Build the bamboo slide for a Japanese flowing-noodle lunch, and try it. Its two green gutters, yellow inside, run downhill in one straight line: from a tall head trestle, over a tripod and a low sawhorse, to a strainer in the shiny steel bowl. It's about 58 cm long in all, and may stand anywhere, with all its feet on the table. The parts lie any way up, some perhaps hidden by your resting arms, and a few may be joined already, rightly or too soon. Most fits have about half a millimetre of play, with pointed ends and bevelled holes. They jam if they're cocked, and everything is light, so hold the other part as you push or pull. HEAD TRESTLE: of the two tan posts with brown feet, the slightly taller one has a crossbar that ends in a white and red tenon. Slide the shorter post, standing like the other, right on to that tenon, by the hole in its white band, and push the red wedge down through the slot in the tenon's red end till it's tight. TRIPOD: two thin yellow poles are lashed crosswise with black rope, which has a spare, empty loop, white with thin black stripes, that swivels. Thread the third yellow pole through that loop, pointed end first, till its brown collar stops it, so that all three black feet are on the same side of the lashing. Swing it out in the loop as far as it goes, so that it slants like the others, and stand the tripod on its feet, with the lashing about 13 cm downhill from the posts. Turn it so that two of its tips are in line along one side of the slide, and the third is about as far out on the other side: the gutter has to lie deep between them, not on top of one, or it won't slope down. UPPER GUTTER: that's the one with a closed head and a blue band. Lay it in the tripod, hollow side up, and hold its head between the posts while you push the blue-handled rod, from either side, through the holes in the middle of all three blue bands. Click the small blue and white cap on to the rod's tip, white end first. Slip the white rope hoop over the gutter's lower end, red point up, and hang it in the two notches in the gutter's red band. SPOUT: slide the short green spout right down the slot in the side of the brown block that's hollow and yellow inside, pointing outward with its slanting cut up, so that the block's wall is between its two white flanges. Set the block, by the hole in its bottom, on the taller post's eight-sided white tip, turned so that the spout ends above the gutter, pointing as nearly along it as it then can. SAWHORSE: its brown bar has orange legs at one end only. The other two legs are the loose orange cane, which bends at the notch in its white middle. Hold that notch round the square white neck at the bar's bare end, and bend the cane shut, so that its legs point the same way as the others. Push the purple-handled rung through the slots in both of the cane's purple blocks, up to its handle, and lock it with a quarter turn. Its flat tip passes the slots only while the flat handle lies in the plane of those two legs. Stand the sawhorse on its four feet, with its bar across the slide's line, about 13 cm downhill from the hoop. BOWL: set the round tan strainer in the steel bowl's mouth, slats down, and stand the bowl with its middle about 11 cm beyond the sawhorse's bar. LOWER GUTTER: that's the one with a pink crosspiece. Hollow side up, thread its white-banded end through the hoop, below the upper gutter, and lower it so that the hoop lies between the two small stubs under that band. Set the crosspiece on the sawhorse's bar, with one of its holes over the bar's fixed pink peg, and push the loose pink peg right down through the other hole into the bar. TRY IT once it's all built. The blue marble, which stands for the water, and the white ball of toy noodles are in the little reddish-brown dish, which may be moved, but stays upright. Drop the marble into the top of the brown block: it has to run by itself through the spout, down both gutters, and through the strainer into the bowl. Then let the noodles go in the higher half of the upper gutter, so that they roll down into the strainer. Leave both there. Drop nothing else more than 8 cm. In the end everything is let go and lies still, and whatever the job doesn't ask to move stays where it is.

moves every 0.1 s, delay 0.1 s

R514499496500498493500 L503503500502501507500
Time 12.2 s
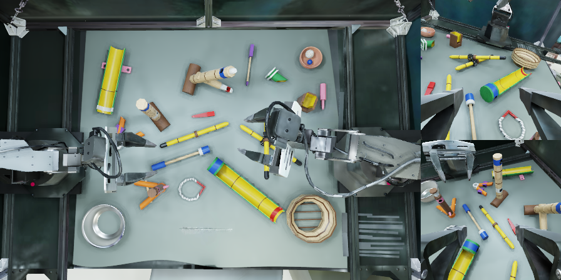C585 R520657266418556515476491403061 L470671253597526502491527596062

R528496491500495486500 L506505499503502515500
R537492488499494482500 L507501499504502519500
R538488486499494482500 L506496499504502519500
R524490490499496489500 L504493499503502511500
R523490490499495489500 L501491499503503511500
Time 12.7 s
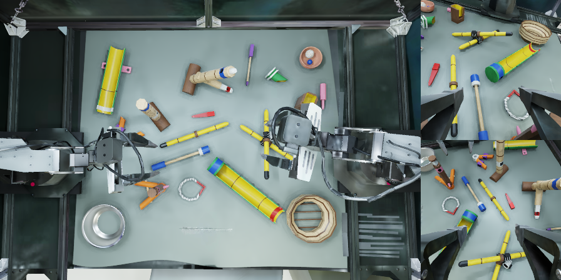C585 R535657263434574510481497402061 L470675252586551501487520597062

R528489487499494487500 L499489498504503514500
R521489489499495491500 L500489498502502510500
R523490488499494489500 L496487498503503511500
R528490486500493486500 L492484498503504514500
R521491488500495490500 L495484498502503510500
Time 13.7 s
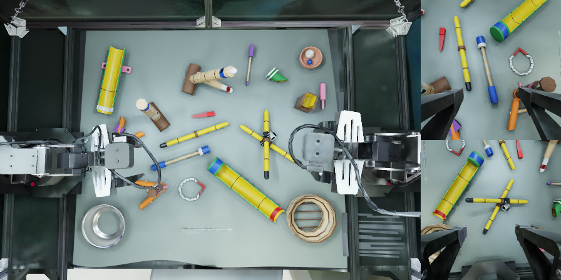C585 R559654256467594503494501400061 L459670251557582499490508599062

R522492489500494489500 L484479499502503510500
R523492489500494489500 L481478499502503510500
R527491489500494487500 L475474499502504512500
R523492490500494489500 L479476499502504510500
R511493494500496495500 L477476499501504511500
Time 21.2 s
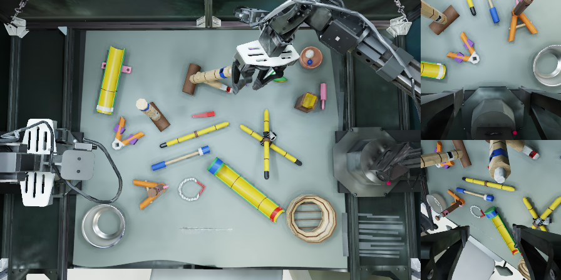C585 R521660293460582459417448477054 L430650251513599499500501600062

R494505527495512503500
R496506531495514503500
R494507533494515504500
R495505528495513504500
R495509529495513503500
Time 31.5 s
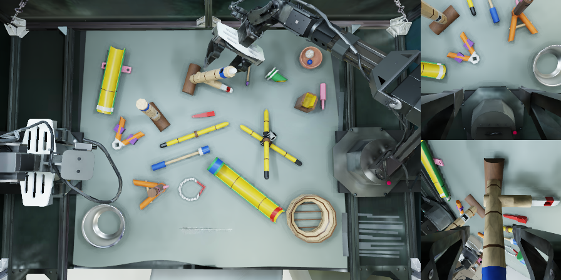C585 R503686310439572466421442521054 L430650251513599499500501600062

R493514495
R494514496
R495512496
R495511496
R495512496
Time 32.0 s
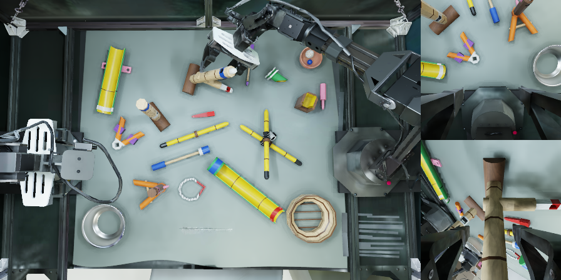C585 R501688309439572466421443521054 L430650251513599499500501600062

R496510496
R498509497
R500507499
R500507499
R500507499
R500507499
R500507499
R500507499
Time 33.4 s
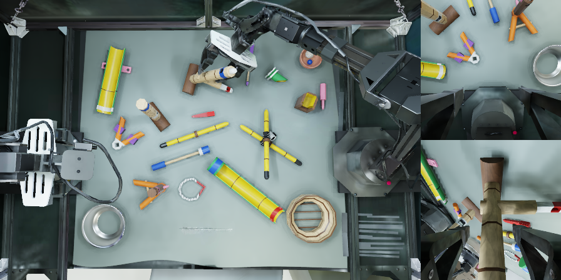C585 R500691308440572465420443521054 L430650251513599499500501600062

hold
hold
hold
R499500499500500500460
R500500500500500500460
R500499500500500500460
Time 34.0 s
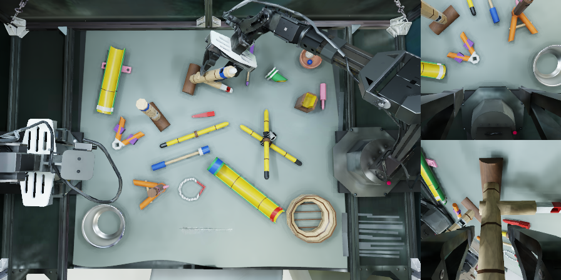C585 R500691308440572465420443521026 L430650251513599499500501600062

R500500500500500500475
R500500499500500500474
R500499500500500500474
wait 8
R500489500 L511493504499495504493
R501478499 L524486509498490507493
R508468492502497500490 L533482514497486509495
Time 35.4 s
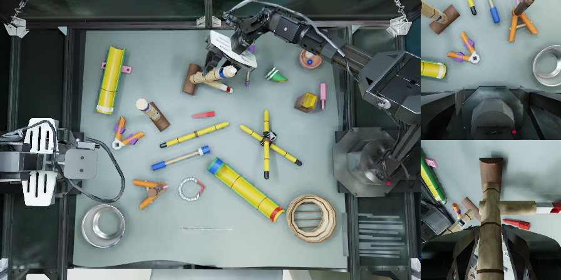C585 R501690308441572464419445522026 L433648252509600499496502600056

R514459488505496501490 L535482517497486509500
R520458482507494501490 L532486517497487508500
R525465477507493500490 L528489516498489507500
R525472477506493500490 L524491514498490506500
R526473476506493500490 L523493515498490505500
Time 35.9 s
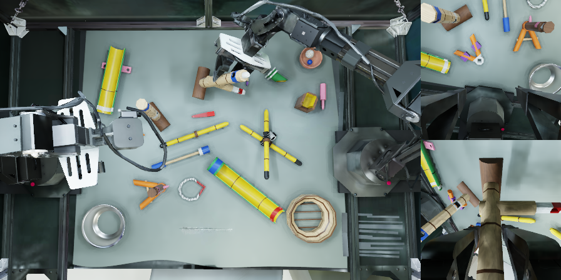C585 R511678300446576465416446511026 L448643260494600495476504597055

R527473476507493500490 L524495517497490505500
R526473477507493500490 L522496518497491505500
R526474476507492500490 L521498519498491505500
R526475476507492500490 L521499520498490505500
R526477477506493500490 L520500519498490505500
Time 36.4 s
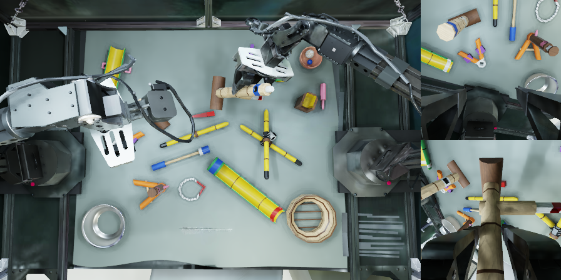C585 R522670290451580466415447499026 L457644267486599490464504593055

R526477477506493500490 L519502522497490505500
R527478476506492499490 L519504523497491505500
R526478477506493499490 L517505523498491505500
R526479477506493499490 L515509523498491505500
R527479476506493499490 L514511524497491505500
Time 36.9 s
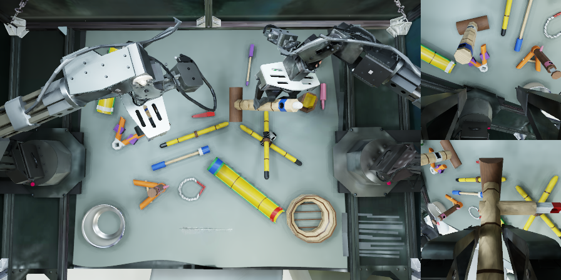C585 R534661281456584468415450485026 L466649277478596483452504588055

R525480477505493499490 L513512524497491505500
R526480477505493499490 L510517523498491505500
R527481477505493499490 L508522522498492506500
R526482478505494498490 L507522520497493506500
R526482478505494498490 L502526515497494505500
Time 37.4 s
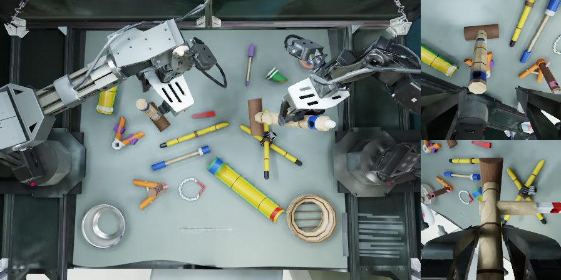C585 R546652271461587471416453471026 L471660287469592475442502581055

R526482477505493498490 L497529511498495505500
R525483478505493498490 L495531507498496505500
R516490486503496498490 L491531501498498505500
R506497495 L488528498498499504500
L488524496499499503500
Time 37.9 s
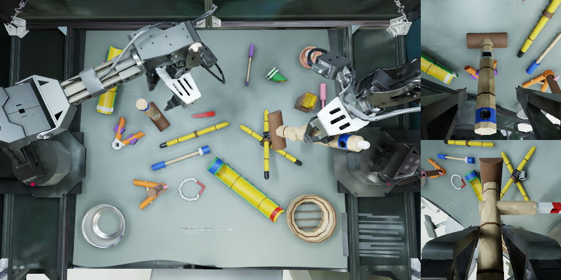C585 R555646263465590474418457462026 L469676289463588470438501578055

R498501502 L489519497499500502500
R498501502 L492509498
R498500502 L492506497
R498500501 L492505497
R498500501 L492504497
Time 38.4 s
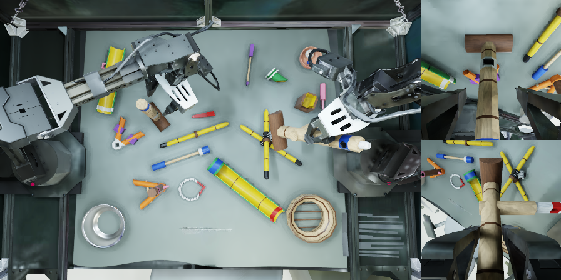C585 R555646263465590474418457462026 L467684288461586469438500578055

R498500501 L493501497
R498500501 L493499498500500499500
R498500501 L494497497
R498500501 L494497497
R498500502 L494496498
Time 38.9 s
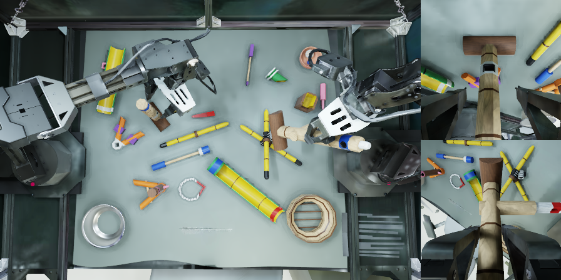C585 R555646263465590474418457462026 L465688287460586468438500578055

R497500502 L495493499
R497500501 L496490499
R497500502 L497489500
R498500501 L498489499
R497500502 L498489500
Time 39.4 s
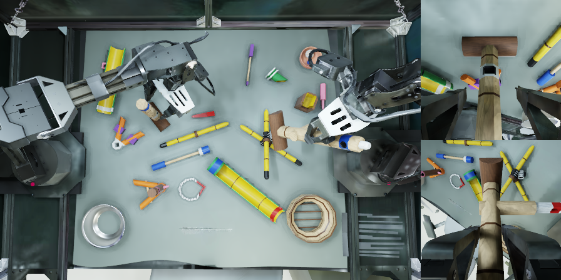C585 R555646263465590473418457462026 L464689287460586468438500578055

R498500502 L498489499
R498501502 L498488500
R498500502 L498488500
R498500502 L498488500
R498500502 L498488500
R497500501 L498488500
R497500502 L497491500
R497500502 L498495500
R497500502 L499498500
R498500502
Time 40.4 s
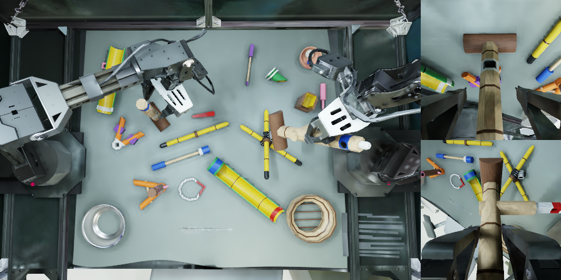C585 R555646263466590473418458462026 L464687287461587469438500578055

R498500502
R498500502
R498500501
R497500501
R498500501
hold
R498499501
R498499501 L497508499
R498499501 L496514498
R498499501 L496514498501500499500
R498499501 L496513497
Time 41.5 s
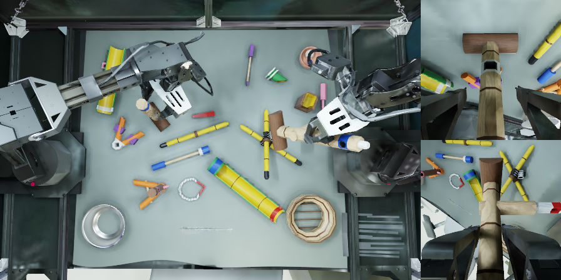C585 R555647263466590473418458462026 L463690286461587469437500578055

R498499501 L497511498
L498510498
L499508498
L498508497
L498508497
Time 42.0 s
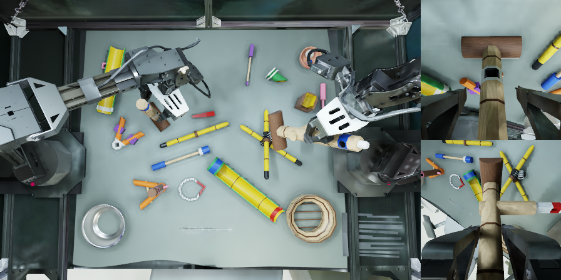C585 R555647263466590473418458462026 L461694285462587469437500578055

L498507497
L500505498
L501502499
hold
hold
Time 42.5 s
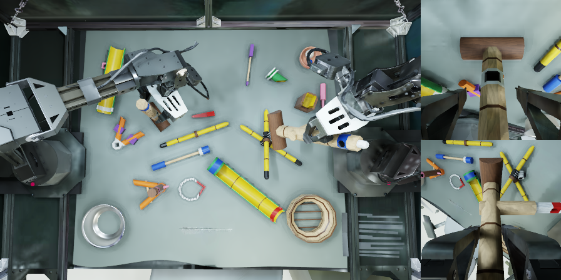C585 R555646263466590473418457462026 L461695285462587469437500578055

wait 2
L501501499501500499460
L500501499501500499460
L500500499500500500460
L500500500500500500475
L500500499500500501475
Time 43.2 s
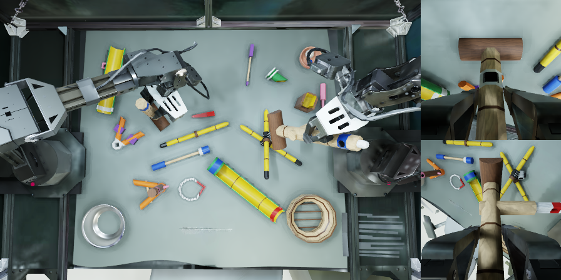C585 R555646263466590473418457462026 L461695285463588469437501578026

L500501500500500501475
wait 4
R496503506502492499490 L500489499
R492507512504485498490 L500479499
R490511517505480496490 L498470499502500496490
R489511518506479496490 L496465497504500492490
R490511518506479496490 L492465494506499488490
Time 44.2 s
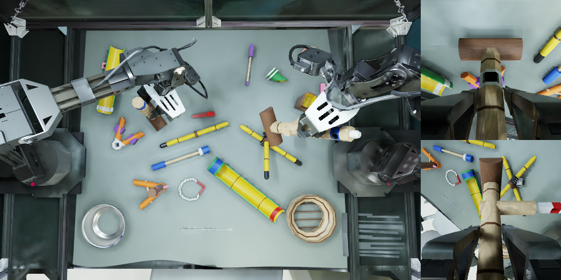C585 R551649268474592472427462444026 L459688285465589471438501578026

R489511517506478495490 L486469492506499487490
R490511518506478495490 L483470491507499486490
R490511518507478495490 L483470491507499486490
R490510518507479496490 L482470491507499486490
R490510518506479496490 L482471491507499486490
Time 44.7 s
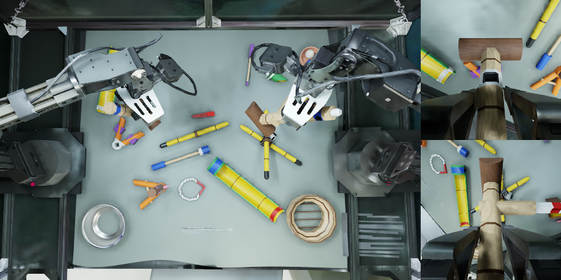C585 R546654276489596474448472419026 L453673281484597480437505578026

R491510518506479496490 L482471491507499486490
R491510519506479495490 L483471490508499485490
R490509519507478496490 L482471490508499485490
R491509518507478496490 L482471491508499485490
R491509518507479496490 L482470491507499485490
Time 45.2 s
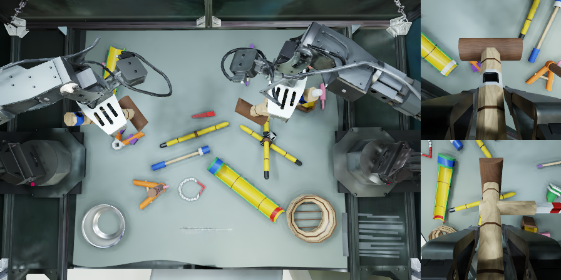C585 R540659285501598481477482404026 L444659277506599492438510578026

R491508519507479496490 L482469490507499484490
R495504513505486497490 L490481494505499490490
R495504513505487497490 L501498504499492496490
R494505515505483496490 L510512513494485499490
R491507517506479496490 L513517519492481500490
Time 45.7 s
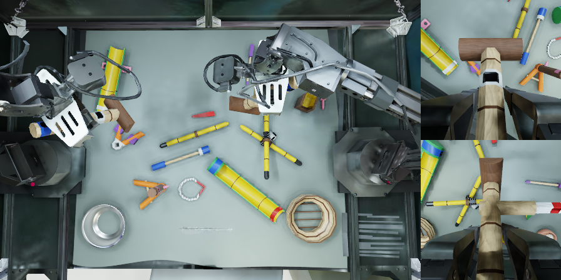C585 R536663292510599490503490401026 L440651275521598498435516574026

R491507518507479496490 L514518520492479500490
R491507519508479496490 L514518520491479500490
R491507520507479496490 L515518519491479500490
R490506520507479496490 L514518520491479500490
R491505521508479496490 L515517520491479499490
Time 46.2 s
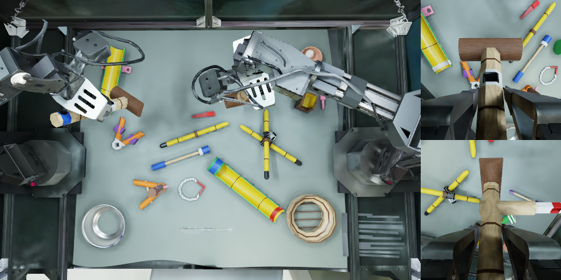C585 R530667300517598503536497407026 L444657282523597493415524547026

R490505520508479497490 L515516520491479499490
R490505520508479497490 L515516521492479499490
R490505521508479497490 L515515521492480499490
R490504520508479496490 L516514521492479498490
R490504520508479496490 L515513522492479498490
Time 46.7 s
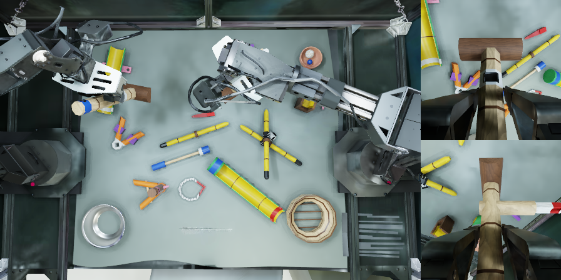C585 R524672308518597518565502424026 L449663289527596489405528516026

R491504521508479496490 L516513522493479498490
R490504522508479497490 L516512523493479498490
R490503521508479497490 L516512523493479498490
R490504520508479497490 L516512523492479498490
R491505520508479496490 L516512523493479497490
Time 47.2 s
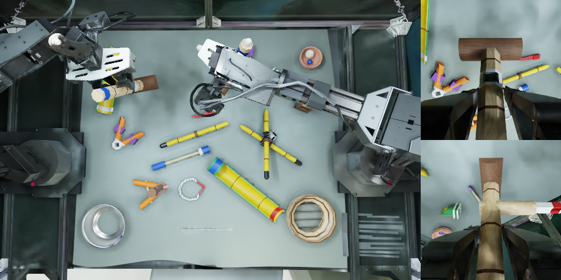C585 R517675316513593533586506450026 L453668297531594487406529482026

R492506520507479495490 L516512523493479497490
R493508520507479495490 L516512523493479497490
R494507520508479495490 L515512523493479498490
R494507521508479495490 L515511523493479498490
R496508519507483496490 L515511523492479498490
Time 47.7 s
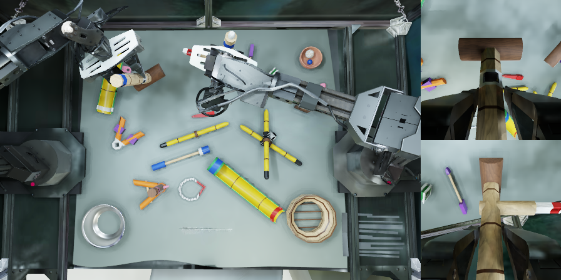C585 R510680323505589545598504482026 L458673304537592488417527451026

R499510517506487496490 L515512524492479497490
R503512513504493497490 L515511524493478497490
R507515509503497498490 L515512524493478498490
R508509506 L515511524493479498490
R509502506 L514511524493479498490
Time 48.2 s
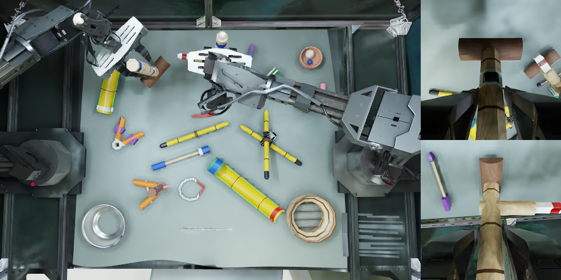C585 R508686326500587549600502495026 L463679311542590489437520425026

R508497506 L514511524493479497490
R508496506 L514512523493479497490
R509497506 L514512524493478498490
R509496506 L514511524493478498490
R509496506 L514510522494480498490
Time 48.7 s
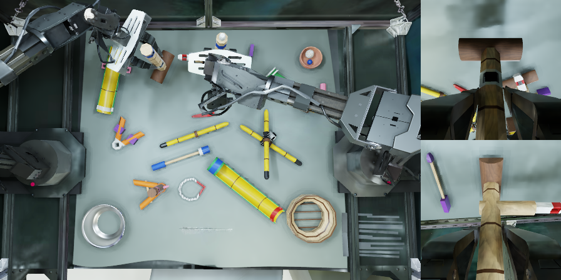C585 R508687326500587549600502495026 L468684319546588493464511407026

R509496506 L512508520495483498490
R509496506 L510507518496486498490
R507495505 L507504514498491498490
R503494502 L506503513498492498490
R501493500 L505503513498491498490
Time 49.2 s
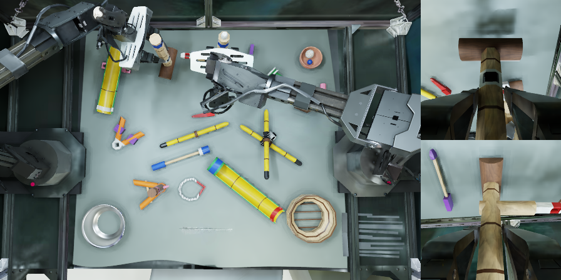C585 R510687328502587549600501494026 L471687323548588496481506402026

R501493500 L506504513497490498490
R501493500 L506504513497491498490
R500494499 L506503513498491498490
R500493500 L505503512498492499490
R500493499 L504501510499495499490
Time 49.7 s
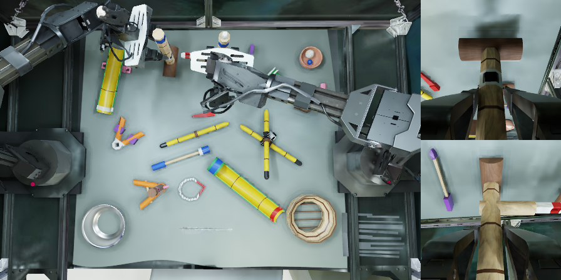C585 R510687328502587549600501494026 L472688326549587498493501400026

R500493500 L503500508500497499490
R500493499 L503499507
R500493500 L502499506
R501493500 L502500506
R500493499 L502500505
R500493500 L502500505
R500494499 L502500505
R500493499 L502500505
R500493499 L502500505
R500494499 L502500504
R500493500 L501500504
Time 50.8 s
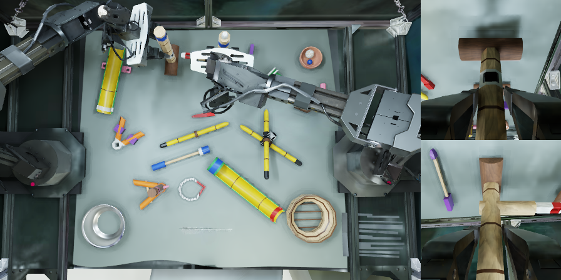C585 R510687328502587549600501494026 L473689327550587499494501400026

R500494500 L500500503
R500496500 L500499502
R500497500
hold
R500498500
R500498500
R500498500
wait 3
R500502499
R501505499500500499490
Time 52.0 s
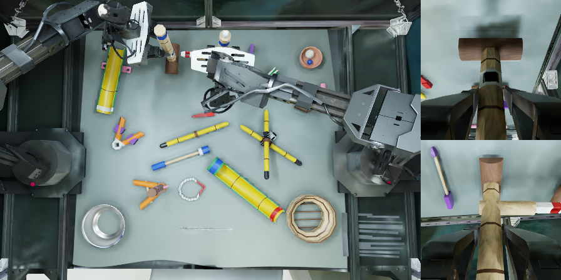C585 R510686328502587550600501494026 L473689327550587499495502400026

R501506499
R500507500
R499509499
R499509499
R499509499
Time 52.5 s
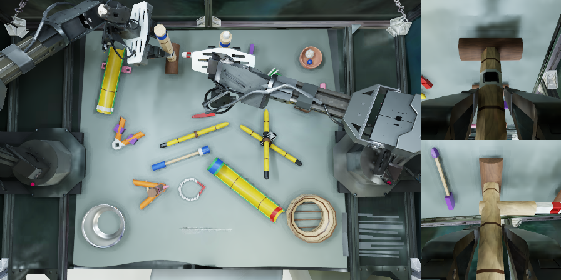C585 R510687328502586550600501494026 L473688328550587499495502400026

R499509499
R499508499
R499507499
R499508499
R499507498
R499507499
R499506499
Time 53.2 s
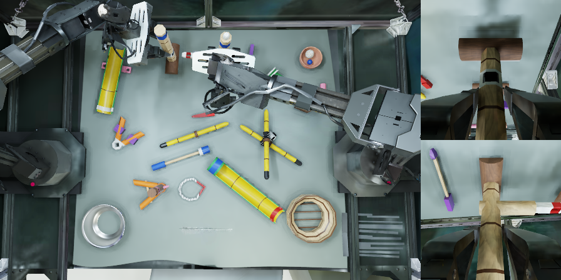C585 R510688328502586550600501494026 L473688328550587499495502400026

R500505499
R499504499
R499504499
R499504499
R499504499
R499504499
R499503499
R499502499
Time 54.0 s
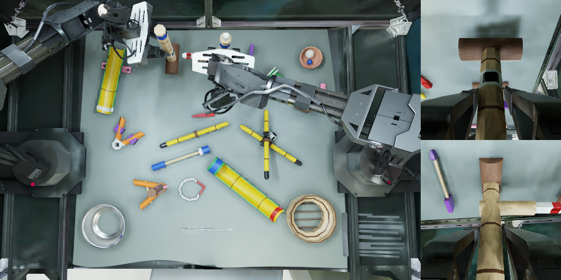C585 R510689328502587550600501494026 L473688328550587499495502400026

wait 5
L502504500
L504507500
L505510500
L504510499
L504509499
L505510498
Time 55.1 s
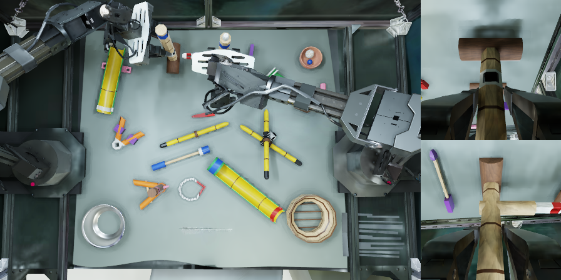C585 R510689328502586550600501494026 L474690329550586500497502400026

L506511497
L506511497
L506509496
L504506497
L503504497
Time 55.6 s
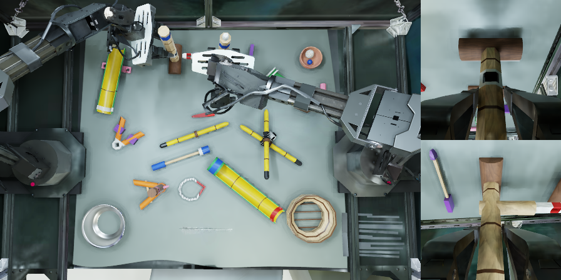C585 R510689328502586550600501494026 L475693329550586500497501400026

L503504497
L503504496
L503503497
L503504496
L503504496
L503503496
L503504496
L502503497
L502503497
L501502498
hold
hold
L500502499
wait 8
L503501499500501501490
L505501498
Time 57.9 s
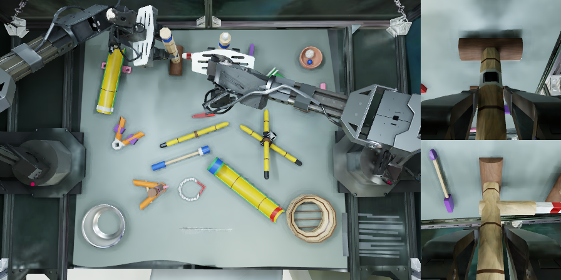C585 R510689328502586550600501494026 L476694328550587499495501400026

L508501497500501502490
L509500497500500503490
L506500499
L503499500
L501498502
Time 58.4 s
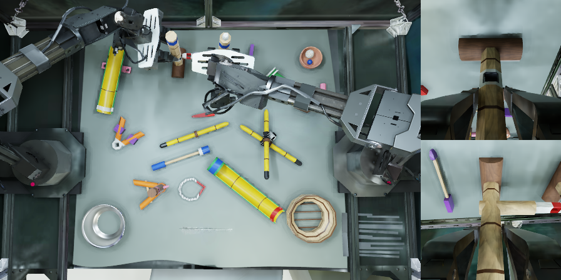C585 R510689328502586550600501494026 L478695326547588498494501400026

L500498502
L500497502
L500498502
L500497502
L500497502
L500497502
L501498501
L500498502
L500498502
L500498501
L501497502
L500498502
L500498502
L501498501
L501498501
L500498502
L500498501
L500498502
L500498502
L501498501
L500498501
L501498501
L500498501
L501498501
L500498502
L500498501
L500498501
L500498501
L500498501
L500498501
L500498502
L500498502
L500498501
hold
L500498501
L500498501
L500498501
L500498501
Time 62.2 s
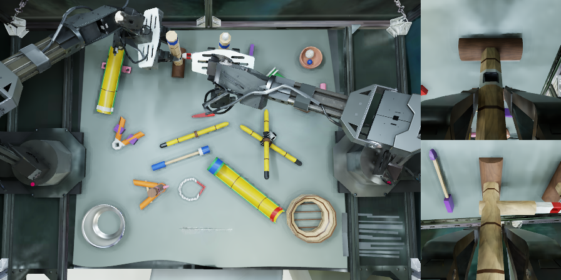C585 R510689328502586550600501494026 L478694327547588498495501400026

L501498501
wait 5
L502500500501500500507
L504501500
L506501500
L509500499
L509502499
L510503498
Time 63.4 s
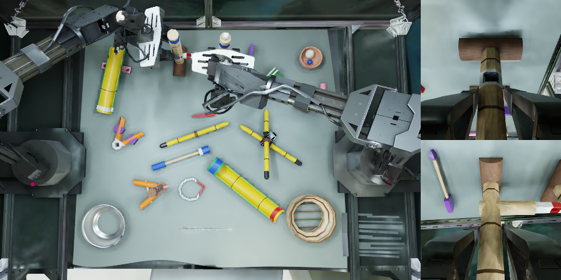C585 R510689328502586550600501494026 L479694328547588500496502400026

L512502497
L514502496
L516501495
L516501496
L517500496
